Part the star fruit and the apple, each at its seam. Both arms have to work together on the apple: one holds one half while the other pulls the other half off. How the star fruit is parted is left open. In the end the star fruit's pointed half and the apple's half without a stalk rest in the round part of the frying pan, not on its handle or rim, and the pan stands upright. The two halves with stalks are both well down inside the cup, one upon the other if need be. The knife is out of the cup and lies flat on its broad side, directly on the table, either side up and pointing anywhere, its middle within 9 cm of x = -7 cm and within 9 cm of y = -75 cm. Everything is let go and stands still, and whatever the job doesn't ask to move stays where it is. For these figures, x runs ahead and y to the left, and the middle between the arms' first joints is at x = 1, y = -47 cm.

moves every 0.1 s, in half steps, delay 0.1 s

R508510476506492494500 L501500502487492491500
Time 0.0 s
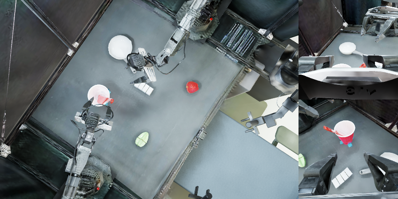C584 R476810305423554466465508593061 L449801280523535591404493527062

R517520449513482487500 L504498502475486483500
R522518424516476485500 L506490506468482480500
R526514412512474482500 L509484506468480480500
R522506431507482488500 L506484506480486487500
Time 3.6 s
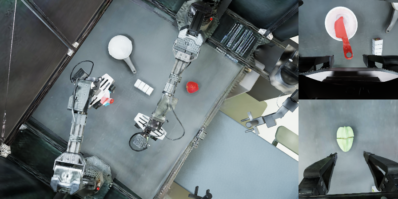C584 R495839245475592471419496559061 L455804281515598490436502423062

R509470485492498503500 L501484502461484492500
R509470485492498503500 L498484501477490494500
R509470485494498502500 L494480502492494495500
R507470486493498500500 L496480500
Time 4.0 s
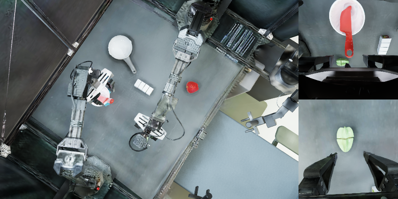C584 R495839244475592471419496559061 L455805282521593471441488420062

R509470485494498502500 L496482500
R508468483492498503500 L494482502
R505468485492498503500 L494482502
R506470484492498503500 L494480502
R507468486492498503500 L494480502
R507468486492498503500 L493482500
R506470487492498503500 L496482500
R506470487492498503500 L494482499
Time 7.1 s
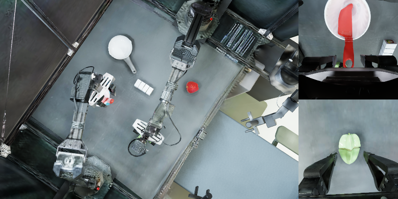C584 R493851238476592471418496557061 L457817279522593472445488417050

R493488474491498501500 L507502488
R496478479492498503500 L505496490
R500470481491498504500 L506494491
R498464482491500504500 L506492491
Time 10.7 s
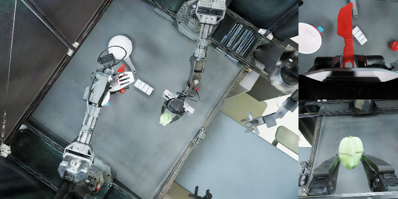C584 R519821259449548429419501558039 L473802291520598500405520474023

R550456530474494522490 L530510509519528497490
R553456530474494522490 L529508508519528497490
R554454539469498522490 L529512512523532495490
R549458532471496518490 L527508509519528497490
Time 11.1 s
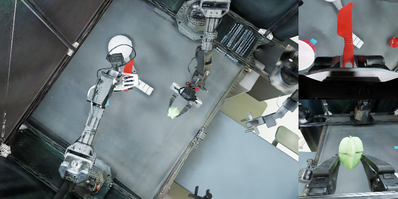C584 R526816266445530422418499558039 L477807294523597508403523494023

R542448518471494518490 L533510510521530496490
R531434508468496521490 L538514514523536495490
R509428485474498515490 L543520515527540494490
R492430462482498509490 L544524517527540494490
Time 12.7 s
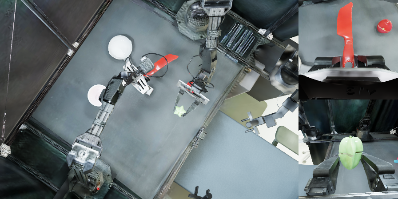C584 R530804264444508417417499556039 L499828311551581528443508582023

R503482493 L569524541518522495490
R501482494 L574520541513516494490
R501482494 L576516541507510496490
R504482495 L579516542505506497490
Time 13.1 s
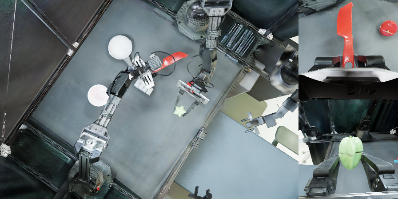C584 R530804264444508417417499556039 L508834318556578528453502588023

R504482495 L561508528506504498490
R502484496 L551514520504504500490
R503484493 L548516519
R503484493 L541520519
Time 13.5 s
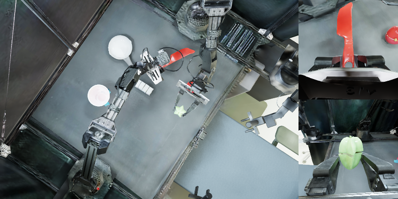C584 R530804264444508417417499556039 L517839324556578528454501589023

R502484496 L535512511
R501486497 L528506503
R501486497 L522504500
R501488497 L521506499
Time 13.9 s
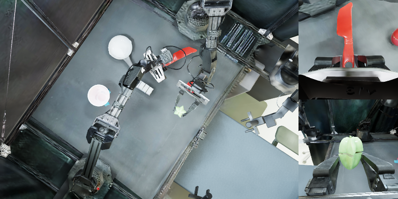C584 R530804264444507417417499556039 L519844326556578528454502589023

R501486497 L521502499505502497490
R501488497 L519502500505502497490
R502488496 L521504496
R502486496 L518508495
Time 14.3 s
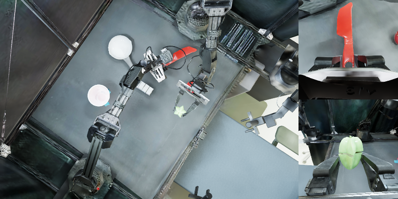C584 R530804264444507417417499556039 L520846327556578529453501588023

R502486496 L517502494
R501488497 L516498492
R502488496 L516496492
R502490499 L515494490
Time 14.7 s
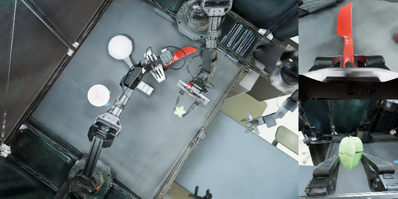C584 R530803264444507417417499556039 L520848328556577529453501588023

R502490499 L515494490
R500492500 L516492492
R502492499 L513494491
R500490500 L515494490
R501492497 L515492490
R502492499 L515492490
R502492499 L515492490
R502492499 L515492490
R502490499 L516492492
R502490499 L513492494
R502492499 L508490497
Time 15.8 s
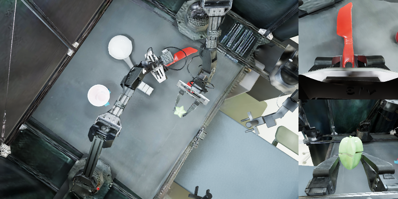C584 R530803264444507417417499556039 L521848327557577529454501589023

R502490499 L503494498
R500490500 L503492501
R500492500 L503492498
R502492499 L503492498
R502492499 L503492498
R502492499 L504492500
R502492499 L504490500
R502492499 L503492501
R502492499 L504490500
R502492499 L504490500
R502490499 L506490498
R502492499 L504498500
R500492500 L504506500
R502492499 L504510500
R502492499 L502520499
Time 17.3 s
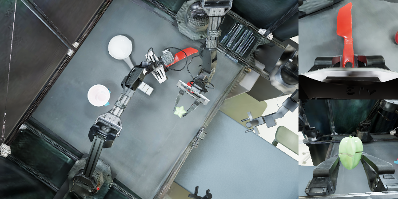C584 R530803264444507417417499556039 L522848327557577529454500589023

R502492499 L502524496
R500494500 L502524496
R502494499 L503514498
R503492498 L503506498
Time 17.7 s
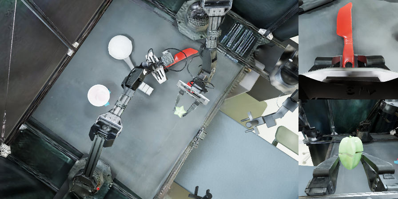C584 R530803264444507417417499556039 L522852327557577529454500589023

R500492500 L502504496500502500514
R503494498 L502502496500502500514
R500492500 L502500499500502500512
R500494500 L501502497
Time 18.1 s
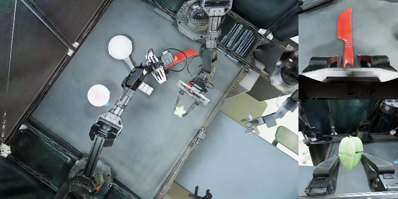C584 R530803264444507417417499556039 L522852327557577529454500589035

R503492498
R502490499
R502494499
R502494499 L498466494
R502492499 L494434487
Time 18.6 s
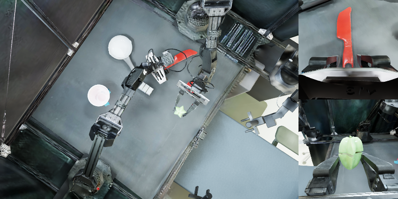C584 R530803264444507417417499556039 L522852326557577528455501589035

R500494500 L481396470503494498516
R502492499 L470362457508488495516
R502494499 L462378448510482494509
R502494499 L462406444510480494500
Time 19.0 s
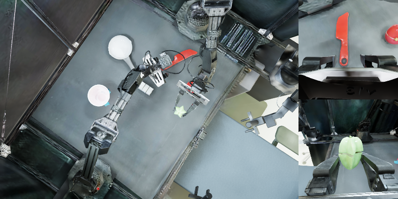C584 R530803264444507417417499556039 L518840320556577530451501587050

R503492498 L463432438507482493500
R502492499 L474450452506488494500
R502494499 L472452454507486493500
R502494499 L468452447507482493500
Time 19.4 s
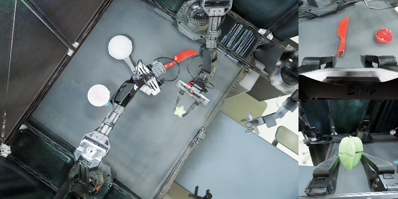C584 R530803264444507417417499556039 L512831311555574538443500582051

R502492499 L464440440509480492500
R503494498 L474452455506486494500
R502494499 L472458454507488496500
R502496499 L465458449507484496500
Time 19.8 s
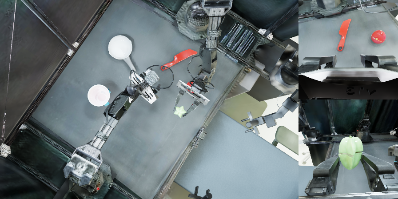C584 R530803264444506417417499556039 L506823303553571546435500576051

R502494499 L461452439506482494500
R502494499 L472462454507488496500
R502494499 L474464452505488497500
R500494500 L471466445502486499500
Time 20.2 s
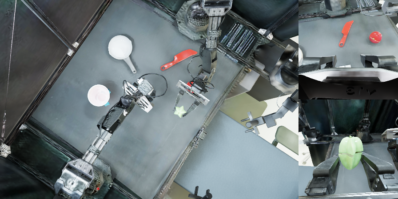C584 R530803264444506417417499556039 L500816294551568552428500570051

R500494500 L476468449503490501500
R502494499 L482470443504492502500
R502494499 L483472437504490502500
R502494499 L492472432506490501500
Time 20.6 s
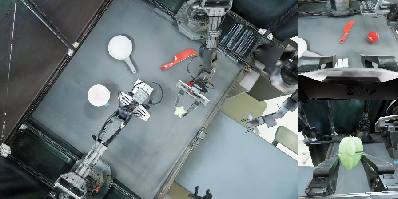C584 R530803264444506417417499556039 L496810285548567557422502563051

R502496499 L496474434508492502500
R502494499 L502474440511494502500
R502494499 L508476442511494502500
R500494500 L518474450513496499500
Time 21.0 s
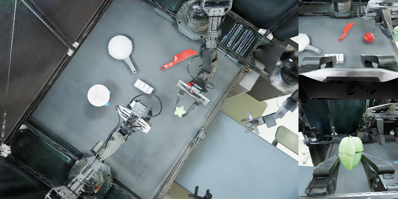C584 R530803264444506417417499556039 L496804273545564562418502557051

R500496500 L526472455517498496500
R502494499 L537464457519500493500
R502494499 L544460457521502491500
R502494499 L552464452520504494500
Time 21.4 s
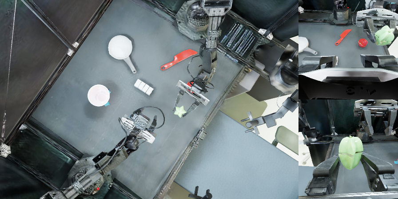C584 R530803264444506417417499556039 L501798265547556569416504554051

L556472450518504498500
R500494500 L559474448516502499500
R500492500 L540482470512502500500
R500494500 L546482475512502500500
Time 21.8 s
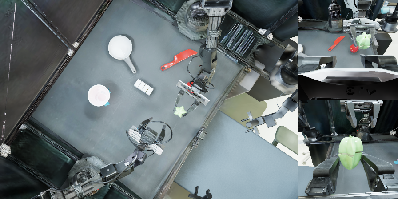C584 R530803264444506417417499556039 L510792255550548572417504555051

R503496501 L549484480512500500500
R502496499 L556484473512500500500
R502494499 L552488474512502500500
R502494499 L533492488507500500500
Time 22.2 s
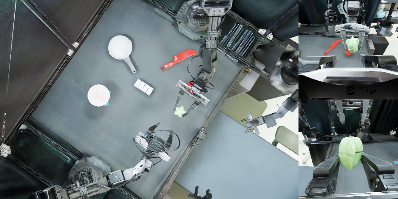C584 R530803264444506417417499556039 L517789250551543574417503555051

R502494499 L528502506506500501500
R502494499 L525506517
R500494500 L526508519
R502494499 L520508520
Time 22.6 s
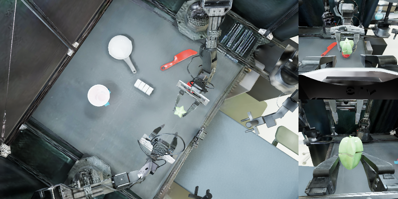C584 R530803264444506417417499556039 L521789249552542575417502556051

L517506522506498501500
R502496499 L517508522
R502494499 L517508522
R502494499 L517506522
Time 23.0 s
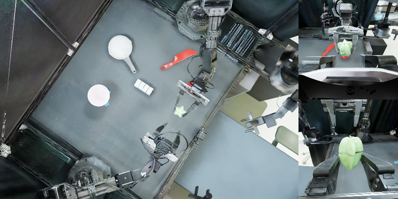C584 R530803264444506417417499556039 L524790251552541575417502556051

L512504518
R503496501 L507504515
L503502512
R503494501 L503502512
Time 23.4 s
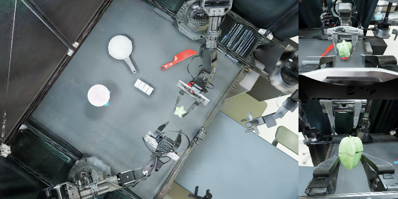C584 R530802264444506417417499556039 L525790252552541575417502556051

R502496499 L503500512
L503504512
R503496501 L503502512
L503502512
R503496501 L505502511
R500496500 L503502512
L505502511
L503504512
L502502511
L502504511
L502502511
L502502511
L503502512
L503504512
L502504511
L503502512
L503504512
L502502511
L503502512
L502502511
L503504512
L502510525
L502516539
L503522548
L503524548
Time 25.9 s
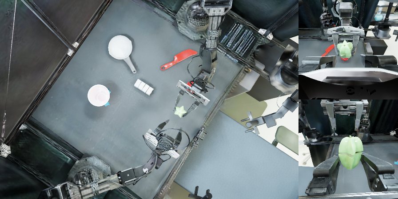C584 R530802264444506417417499556039 L526791255552540575417502556051

L508524538
L512518533
L515514531
L515514531
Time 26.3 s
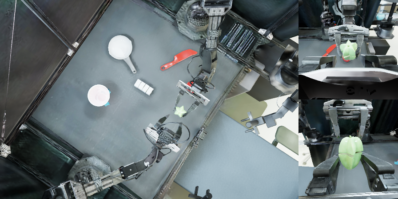C584 R530802264444506417417499556039 L527794260552541575417502556051

L515512531
L516510532
L510508527
L505508518
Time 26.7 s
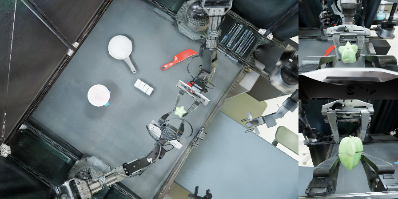C584 R530802264444506417417499556039 L529796263552541575417502556051

L501504513
L500502512
L502502511503498501460
L500502512503498501460
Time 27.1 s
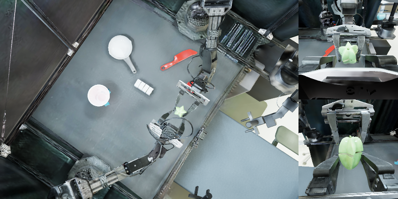C584 R530802264444506417417499556039 L529796263552540575417502556044

L500504512501498502463
L500504512501498502474
L500504512501498502475
L500504512501500502476
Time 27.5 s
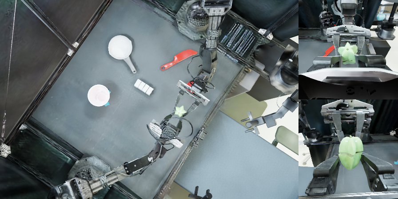C584 R530802264444506417417499556039 L529796263552540575417502556026

L500506512
L500504512
L499504510
L497498509
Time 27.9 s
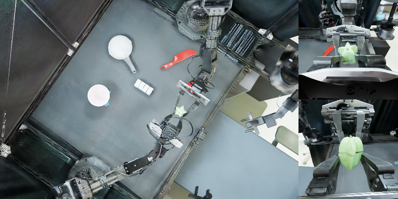C584 R531802264444506417417499556039 L530796263553540575418502557025

L495492508
L494486506
L493480504
L494470499
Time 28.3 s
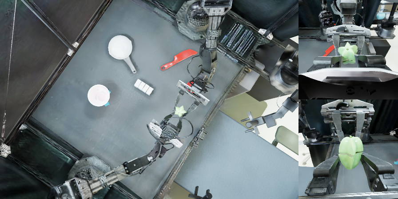C584 R530802264444506417417499556039 L529796263552541575418501557025

R506502498 L492460495
R508508528504502502490 L468460483502498499490
R511514557508504505490 L447470473
R510512553508504505490 L457488478499498503490
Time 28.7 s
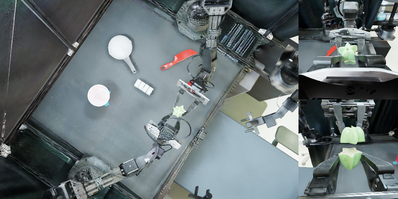C584 R530802266443505418418498557039 L525791262551541575417502556025

R492516550516510506490 L449504488494500509490
R479520552525516510490 L435518495486500516490
R479520545522516508490 L439514501488498510490
R474522545526518507490 L438516514484496508490
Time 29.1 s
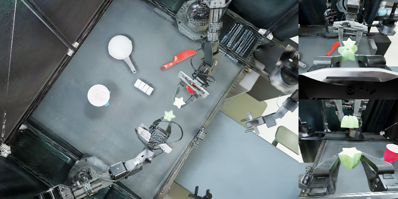C584 R528803275437510423422488562038 L516790259550547573417500556025

R469524548533520507490 L441518519482500512490
R461526554538524507490 L435520525478498514490
R460528557540524503490 L433520529475496513490
R456526557539524498490 L430518531473496513490
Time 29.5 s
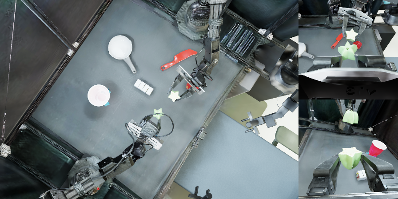C584 R523806283428520434431471566038 L505793261546558567418499557025

R455522555537524495490 L427514535471496514490
R455518548533522493490 L423514535471494514490
R457518544532520491490 L423514535471494514490
R468514535525516491490 L437514531475496513490
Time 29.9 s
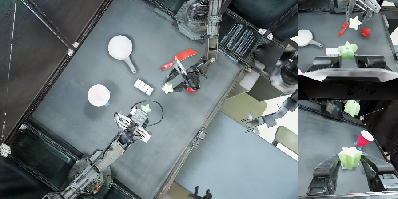C584 R516810293420534450439455565038 L492795266539573557418500557025

R470512534523516488490 L437518531474496515490
R466512536525516487490 L431522533473498517490
R468512535522514486490 L433522533475496516490
R468514535521514484490 L429522534473496517490
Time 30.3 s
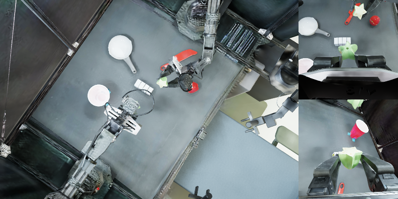C584 R510812300419546464442447562038 L480798270531584545417500556025

R468514535521512481490 L427522535471496518490
R468514532520512483490 L431520533475496516490
R468512535518512479490 L429520534475496516490
R466514536518510476490 L425522534473498517490
